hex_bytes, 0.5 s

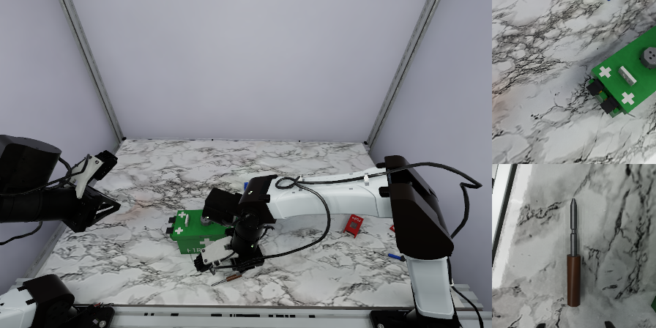R -13 580 293, -17 98 -6, -33 0 94, 32. L -285 407 339, 39 71 59, 84 0 -55, 18. Camera 643, 1 65 76, 100 -1 0

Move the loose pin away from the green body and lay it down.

7E57F48EE8047FA802AC1800800800800800800CD0
